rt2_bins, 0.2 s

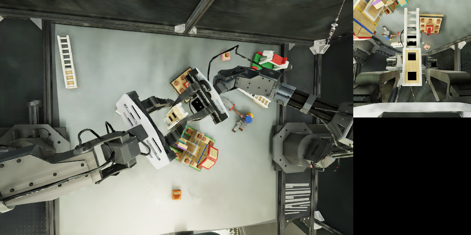R 138 78 244, -50 85 18, 82 53 -20, 31. L 138 90 272, 30 -72 -63, 82 53 -21, 42. Camera 144 198 711, -3 -24 -97, 1 -97 24

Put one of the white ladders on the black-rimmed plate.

0 128 127 128 128 128 128 255 127 131 132 128 128 128 56
